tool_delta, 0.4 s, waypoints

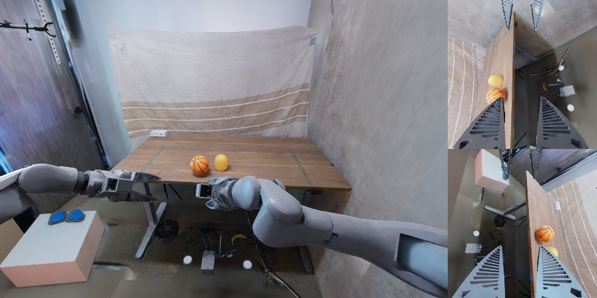R -55 449 537, -39 59 71, 7 -75 66, 70. L -271 450 562, 53 59 61, -7 75 -66, 70. Base. Camera 648, 0 44 90, 100 1 0

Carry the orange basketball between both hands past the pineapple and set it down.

R500500500500500500499 L500500500500500500501 B519496503
